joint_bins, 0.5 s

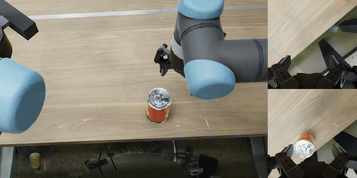R joints -180 -99 126 -116 -90 41, 382 -116 173, -1 1 -100, -66 -75 0, 85. L joints -205 -117 117 -89 -89 17, 325 251 307, 0 1 -100, -67 -75 -1, 85. Camera 7 20 869, 46 -3 -89, -6 -100 0

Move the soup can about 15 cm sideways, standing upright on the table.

133 131 130 123 128 133 255 128 128 128 128 128 128 255
